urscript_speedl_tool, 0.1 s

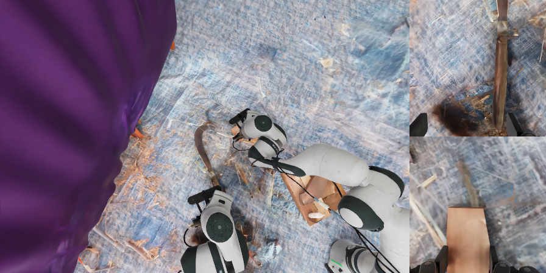R 197 1234 360, -10 98 16, 82 0 57, 49. L 28 990 -29, -4 100 8, 93 0 38, 89. Camera 1258, 0 96 27, 100 0 0

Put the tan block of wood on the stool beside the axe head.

speedl(in_tool([0.000, 0.000, 0.000, 0.00, 0.00, 0.00]), a=5) # right
rq_move(231) # right
speedl(in_tool([0.000, 0.000, 0.000, 0.00, 0.00, 0.00]), a=5) # left
rq_move(1) # left
